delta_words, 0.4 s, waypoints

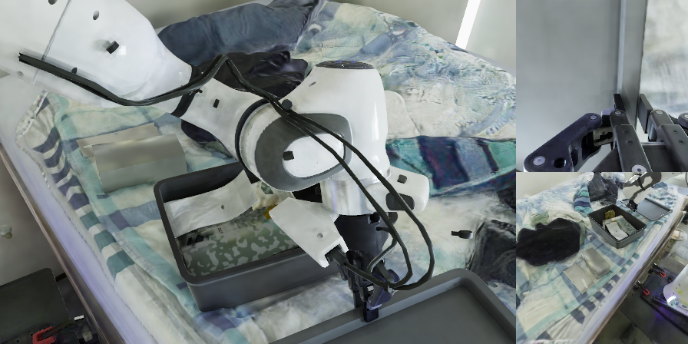R 154 559 381, 15 94 -31, -36 35 87, 18. Camera 672, 0 63 77, 100 0 0

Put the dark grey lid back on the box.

R left 18 up 76 away 34 tipnear 2 cw 1 tipleft 1 close 18
